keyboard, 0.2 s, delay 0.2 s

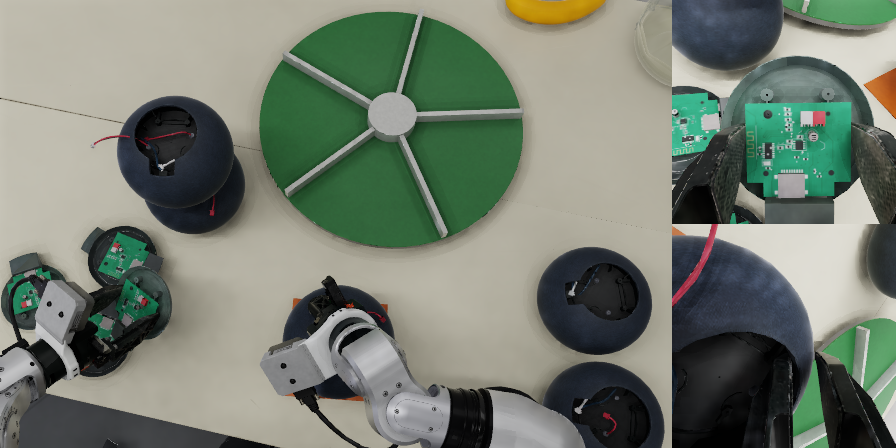R -20 724 145, -33 82 46, -44 -56 70, 11. L -243 741 153, 60 49 63, 78 -20 -59, 56. Camera 842, 0 95 33, 100 0 0

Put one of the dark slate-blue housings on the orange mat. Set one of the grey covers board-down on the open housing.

R> r1 s1 z14 L> a2 r2 w1 x16
